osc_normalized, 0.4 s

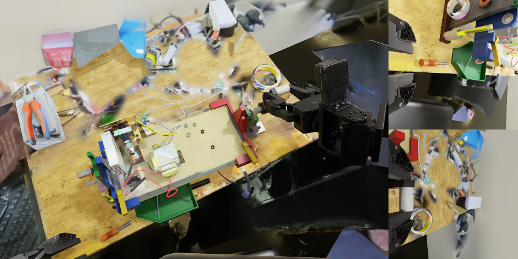R 477 -260 222, 81 13 -58, 16 -99 1, 47. L 228 306 55, 27 -76 -59, -94 -33 0, 31. Camera 157 24 823, 40 -9 -91, -21 -98 0

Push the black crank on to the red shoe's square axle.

[-0.008, 0.054, -0.003, 0.000, 0.000, 0.000, 0.99, 0.000, 0.000, 0.000, 0.000, 0.000, 0.000, 0.24]
